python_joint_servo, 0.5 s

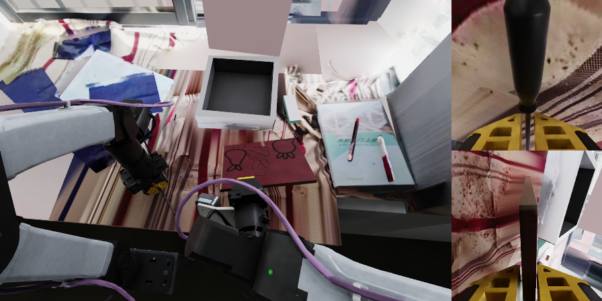R joints 76 74 33 -23 50 -38, 183 -19 107, 81 8 -58, 56 16 81, 8. L joints 0 94 44 -53 9 -39, 188 202 16, -22 -16 -96, 64 -77 -2, 5. Camera 54 -5 571, 41 7 -91, 8 -100 -4
right.servo_j([1.328, 1.300, 0.575, -0.406, 0.879, -0.656])
right.gripper.move(0.008)
left.servo_j([0.001, 1.638, 0.771, -0.928, 0.163, -0.686])
left.gripper.move(0.005)

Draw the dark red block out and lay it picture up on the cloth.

right.servo_j([1.352, 1.343, 0.632, -0.366, 0.852, -0.632])
right.gripper.move(0.000)
left.servo_j([0.002, 1.657, 0.776, -0.892, 0.161, -0.686])
left.gripper.move(0.030)
